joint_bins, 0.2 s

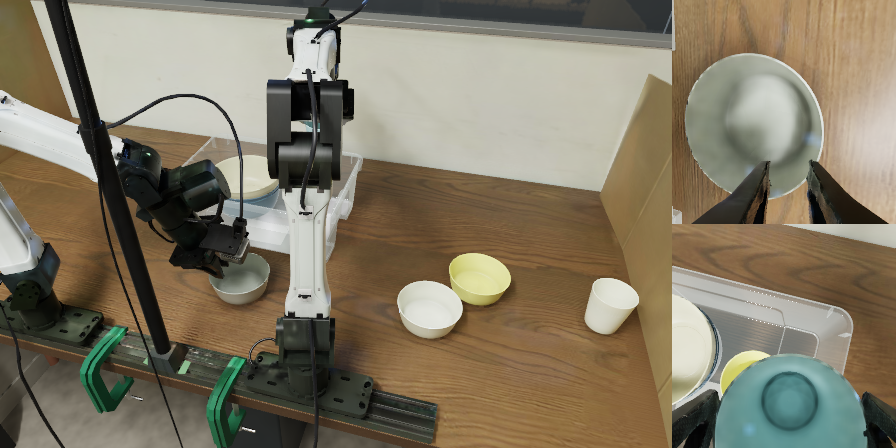R joints 14 106 110 -61 1 -1, 456 -142 270, 53 12 -84, 23 -97 0, 77. L joints -65 84 51 -35 -3 28, 152 -30 97, 23 -30 -93, -97 -2 -23, 23. Camera -438 -412 728, 76 21 -62, 27 -96 1

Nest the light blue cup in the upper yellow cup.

136 130 121 139 128 128 169 125 129 126 132 127 127 63
